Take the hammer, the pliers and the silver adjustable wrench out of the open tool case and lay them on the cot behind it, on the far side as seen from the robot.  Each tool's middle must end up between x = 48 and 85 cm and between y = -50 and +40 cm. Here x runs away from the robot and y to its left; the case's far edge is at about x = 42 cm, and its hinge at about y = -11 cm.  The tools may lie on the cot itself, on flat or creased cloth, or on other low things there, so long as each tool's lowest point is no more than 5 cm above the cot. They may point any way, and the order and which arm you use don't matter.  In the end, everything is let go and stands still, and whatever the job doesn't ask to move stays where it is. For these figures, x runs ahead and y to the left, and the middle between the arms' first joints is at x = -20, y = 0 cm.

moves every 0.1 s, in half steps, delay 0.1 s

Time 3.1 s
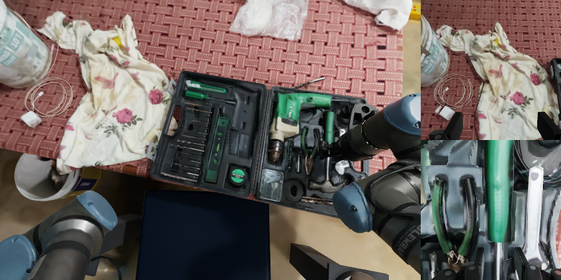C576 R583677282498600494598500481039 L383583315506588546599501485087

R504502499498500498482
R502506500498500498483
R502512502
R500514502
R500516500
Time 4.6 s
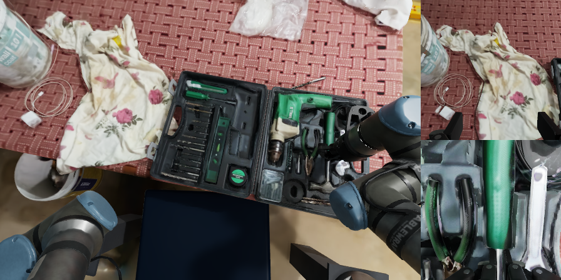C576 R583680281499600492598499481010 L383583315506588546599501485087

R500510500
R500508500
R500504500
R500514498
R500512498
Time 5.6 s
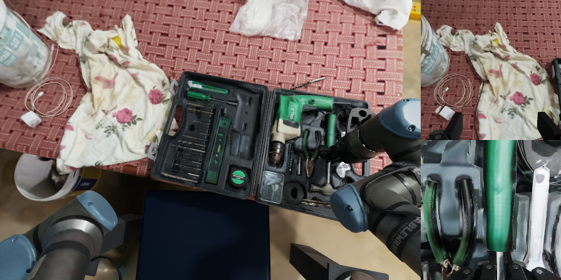C576 R584682280499600492598499481011 L383583315506588546599501485087

R497510497
R496508499
R496508499
R494508501
R494508501
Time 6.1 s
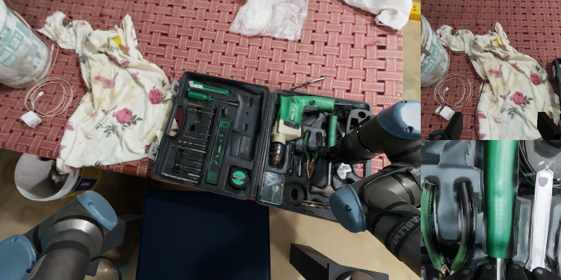C576 R584682279500600491598498480011 L383583315506588546599501485087

R491508506
R491506506
R491508508
R491502506
R490504510
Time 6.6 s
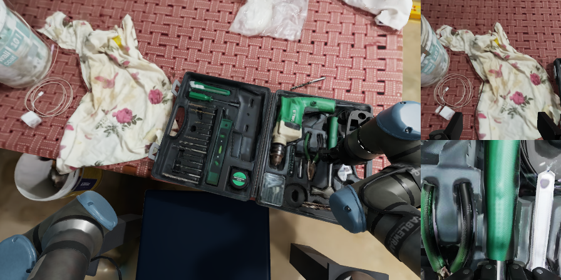C576 R585683279500600491598498480011 L383583315506588546599501485087

R491504508
R488500509
R491500508
R491500508
R492500510
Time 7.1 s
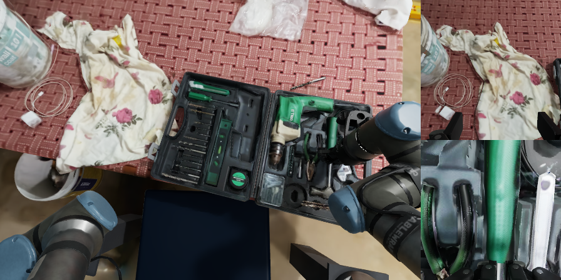C576 R585683278501600491598498481011 L383583315506588546599501485087

R490500512
hold
hold
hold
hold
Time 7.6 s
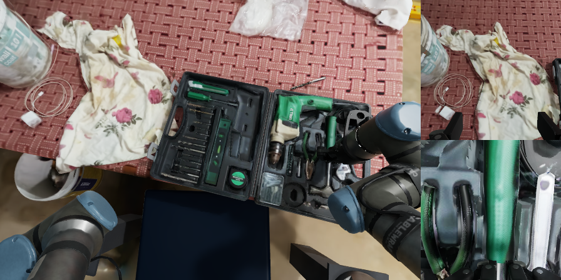C576 R584683280500600492598499481011 L383583315506588546599501485087

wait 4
R497500503
R497500507
R496500509
R495500507
R500500500
R500500500
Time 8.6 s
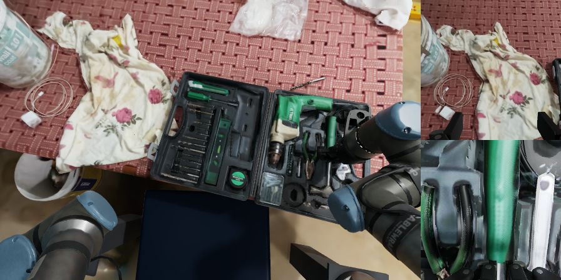C576 R584683280499600492598499481011 L383583315506588546599501485087

R502500489
R500496492
R502494481
R501496485
R499498496
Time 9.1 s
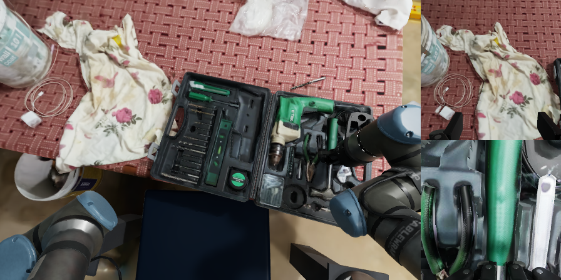C576 R584683278499600492598499481011 L383583315506588546599501485087

R498498492
R500498492
R501498494500500500514
R500500500498500500507
R500500500498500500507
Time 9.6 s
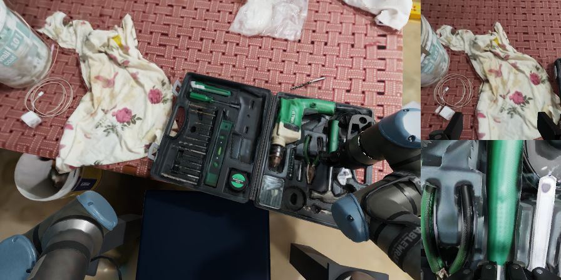C576 R584683276499600492598499481015 L383583315506588546599501485087

hold
hold
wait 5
R500498500
R500494500
R500488500
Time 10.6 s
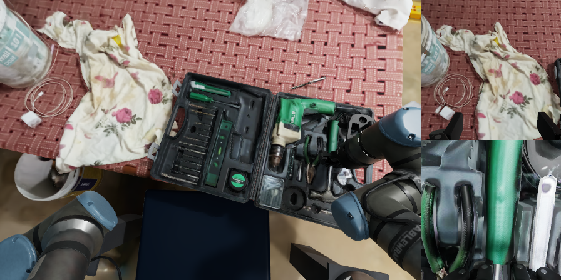C576 R584683276499600491598499481018 L383583315506588546599501485087

R500484500
R499480496
R499480494
R497484497
R498492498
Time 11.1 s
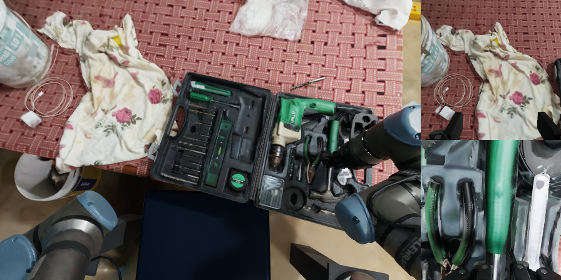C576 R584679276499600491598499481018 L383583315506588546599501485087

hold
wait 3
R501500504
R499500506
R499502513
R499502513
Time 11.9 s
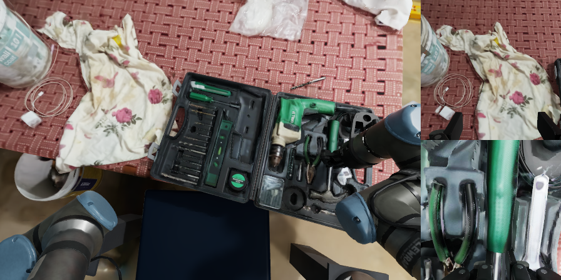C576 R584679276499600492598499481018 L383583315506588546599501485087

R499502515502500500500
R500500510
R500500510
R500500508
R500500510
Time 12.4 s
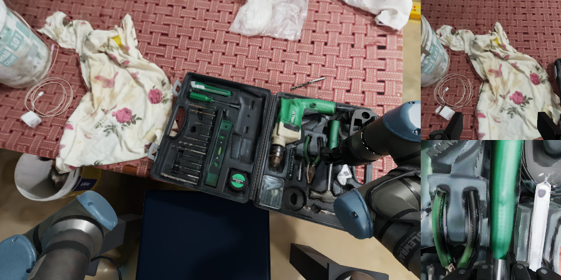C576 R584679278499600492598499481018 L383583315506588546599501485087

R500500510
R500500510
R500500510
R500500510
R500500510
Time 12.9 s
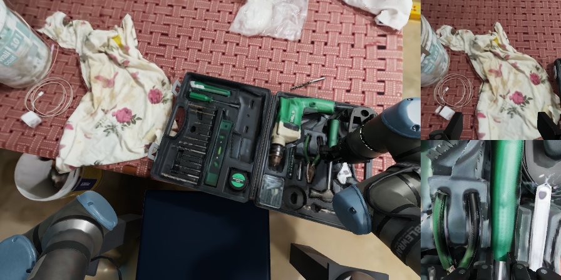C576 R584679280499600492598499481018 L383583315506588546599501485087

R500500510
R500500510
R500500510
R500498510
R500498510
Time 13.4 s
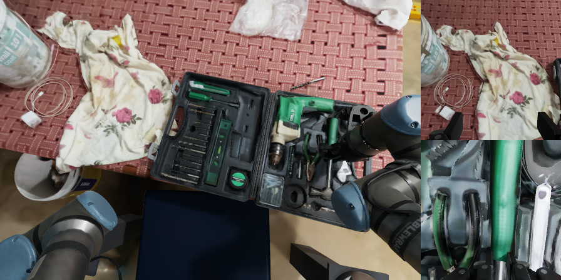C576 R584679281499600492598499481018 L383583315506588546599501485087

R498498511
R498500511504500499500
R500500510
R500500508
R499500506
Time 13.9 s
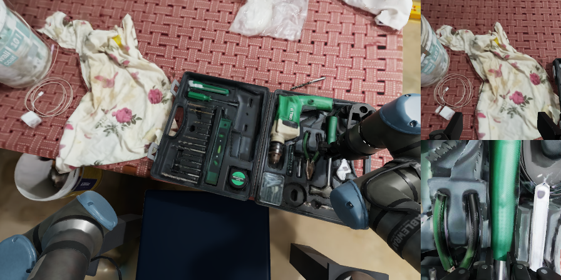C576 R583679282500600493598499481018 L383583315506588546599501485087

R499500504
R499500504
R499498504
R499498504
R501498504
R501498504
R499498504
R501502494500502500500
R503504483500506500500
R501506475
R499506476
R497504484500500500483
R498502490500500500483
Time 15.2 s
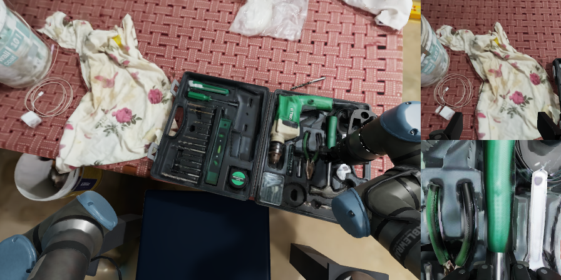C576 R584680279499600493598499478018 L383583315506588546599501485087

R500500498500500500483
R500500498500500502491
R500500498500500502491
R500500498500500502491
R500498500
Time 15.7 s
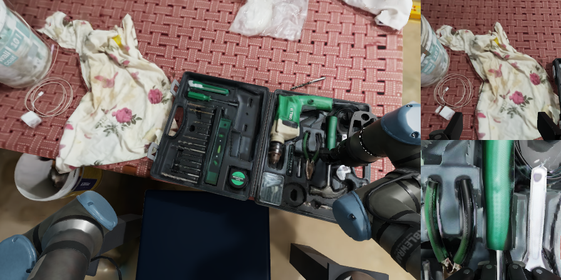C576 R584680278499600493598500478010 L383583315506588546599501485087

R500494500
R500488502
R501482504
R503460512502500500491
R503440514
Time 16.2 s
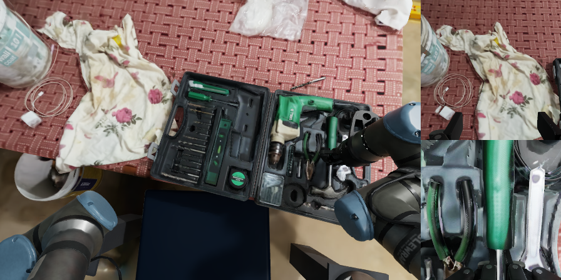C576 R584678278499600493598500478010 L383583315506588546599501485087

R510406527505498497491
R513386534505498497491
R523380559509496496491
R530390573510498498491
R524434556508498498491
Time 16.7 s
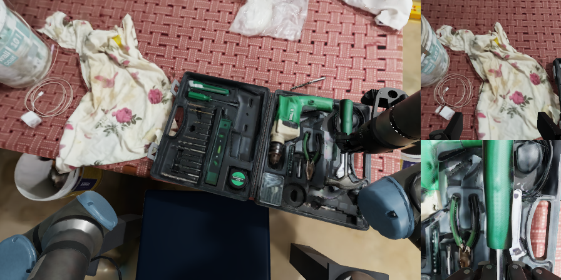C576 R587657286501600497598498479010 L383583315506588546599501485087

R512470526
hold
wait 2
R501500514
R502498549
R509498600504498499491
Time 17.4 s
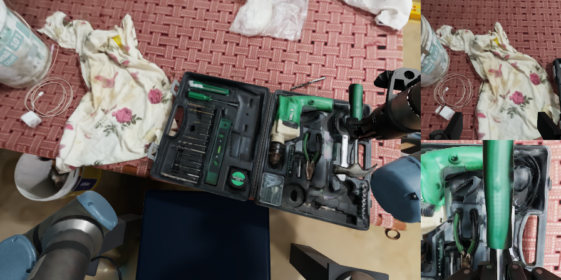C576 R589651292501600499598498480010 L383583315506588546599501485087

R520504651506498499491
R536520689508498498491
R554540713508498498491
R574562723508498498491
R592584720507498496491
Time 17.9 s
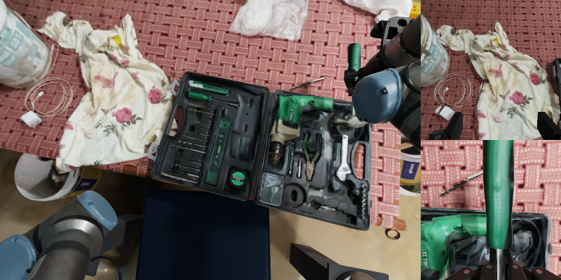C576 R596655330502600504598498481010 L383583315506588546599501485087

R607602702505498497491
R611612675505498497491
R606606641505498497491
R589590602
R560560561
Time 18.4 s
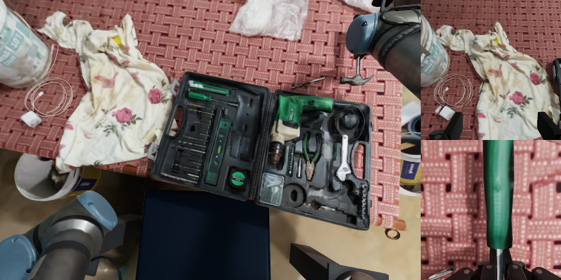C576 R619677370505600508598497483010 L383583315506588546599501485087

R528526525
R505506505
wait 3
R500512500497500497491
R500522500494500493491
R502522500494500493491
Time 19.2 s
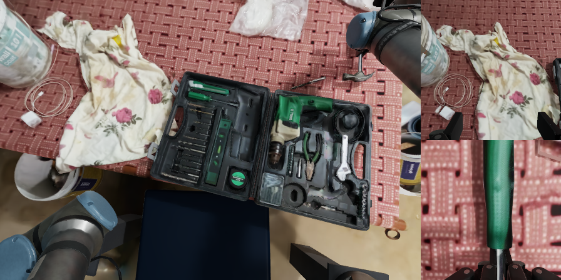C576 R624684375506600508598495483010 L383583315506588546599501485087

R502516500
R502512502
R500512502
R500510500
R502504500500500500528
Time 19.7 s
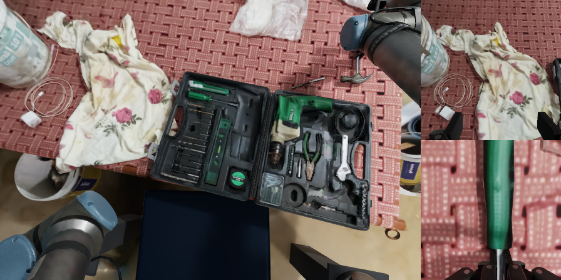C576 R624687375508599506598493483010 L383583315506588546599501485087

R502504500500500500528
R502502500498500500528
R502502500498500500517
R502482498
R500464498
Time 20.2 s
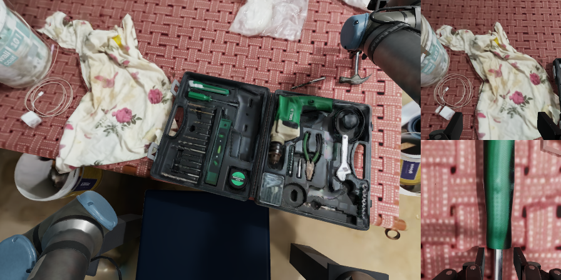C576 R624687375508600505598493483038 L383583315506588546599501485087

R499426494
R496402491
R489386468498502502500
R483386448495504505500
R479400431493504506500
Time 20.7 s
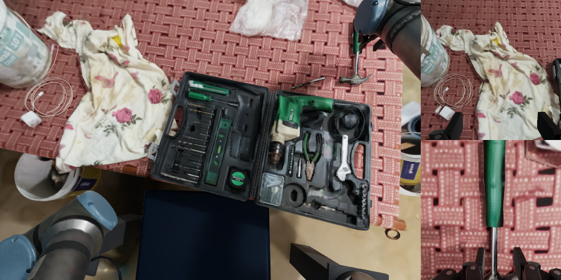C576 R623669372507600504598493483038 L383583315506588546599501485087

R477414429493502506500
R484450454
R494478481
hold
hold
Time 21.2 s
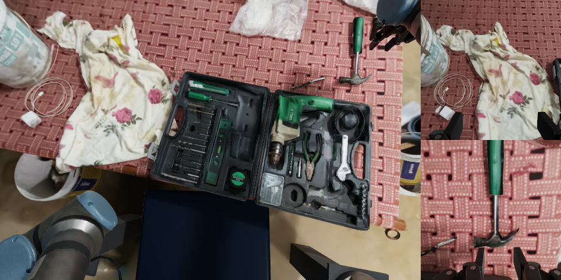C576 R620655361505600501598496482038 L383583315506588546599501485087

hold
R496502493
R482502475
R466502448498502502500
R448502419
R440506392497502505500
R433512367
R433516351497502505500
